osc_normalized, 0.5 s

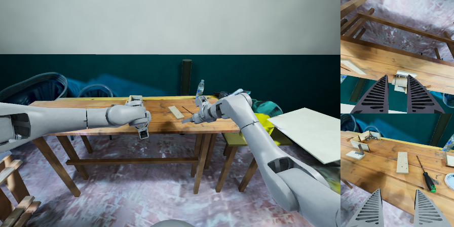R 594 -103 86, 66 33 -68, 44 -90 0, 89. L 556 182 102, 75 12 -65, -25 96 -11, 49. Base. Camera -105 27 597, 83 -1 -55, -1 -100 1

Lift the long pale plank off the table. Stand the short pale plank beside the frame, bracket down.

[0.054, 0.018, 0.000, -0.006, -0.001, 0.027, -0.49, 0.030, -0.017, -0.017, 0.151, 0.009, -0.129, 0.16, 0.000, 0.000, 0.000]
